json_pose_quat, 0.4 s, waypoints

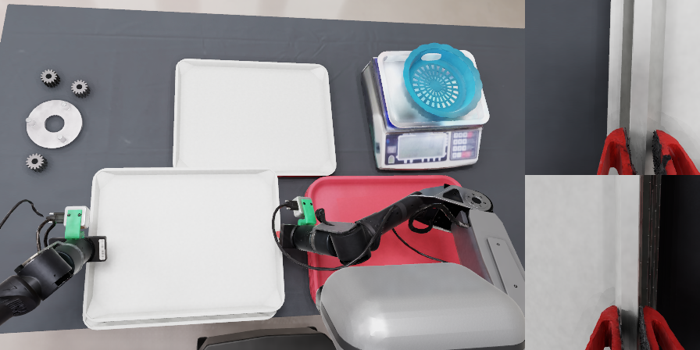R 285 36 100, 23 39 -89, -2 -91 -41, 7. L 295 474 99, 34 -1 -94, -2 -100 0, 10. Camera 183 206 1010, 27 -14 -95, -7 -99 13
{"right": {"position": [0.285, 0.036, 0.100], "rotation": [0.205, -0.972, 0.033, -0.109], "gripper": 0.007}, "left": {"position": [0.295, 0.474, 0.099], "rotation": [0.002, 0.985, -0.008, 0.173], "gripper": 0.010}}

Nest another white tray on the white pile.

{"right": {"position": [0.269, 0.044, 0.096], "rotation": [0.206, -0.972, 0.033, -0.105], "gripper": 0.000}, "left": {"position": [0.279, 0.484, 0.096], "rotation": [-0.003, 0.985, -0.010, 0.170], "gripper": 0.000}}
